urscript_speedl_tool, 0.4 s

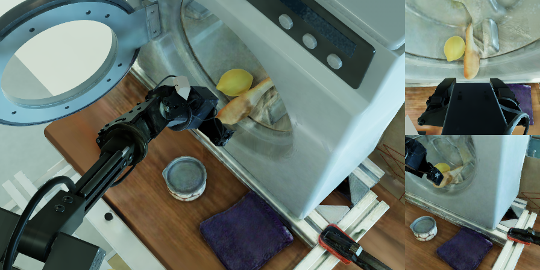R 13 732 380, 46 79 39, 66 -1 -75, 51. Camera 895, 0 90 43, 100 0 0

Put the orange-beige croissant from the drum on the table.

speedl(in_tool([0.001, 0.000, 0.015, 0.00, 0.00, 0.00]), a=5)
rq_move(0)
